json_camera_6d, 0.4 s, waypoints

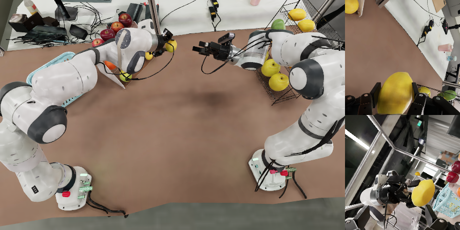R 115 -343 985, -95 -17 -25, -23 -8 97, 89. L -17 -362 1016, 46 -25 85, 51 -71 -48, 57. Camera 1158, -2 -40 -92
{"right": {"position": [0.115, -0.343, 0.985], "rotation": [0.183, -0.982, -0.040, -0.234, -0.083, 0.969], "gripper": 0.089}, "left": {"position": [-0.017, -0.362, 1.016], "rotation": [-0.726, -0.657, 0.203, 0.510, -0.712, -0.482], "gripper": 0.057}}

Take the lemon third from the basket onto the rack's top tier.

{"right": {"position": [0.095, -0.342, 0.979], "rotation": [0.215, -0.976, 0.021, -0.258, -0.036, 0.965], "gripper": 0.089}, "left": {"position": [0.015, -0.352, 0.956], "rotation": [-0.782, -0.511, 0.358, 0.302, -0.812, -0.499], "gripper": 0.016}}
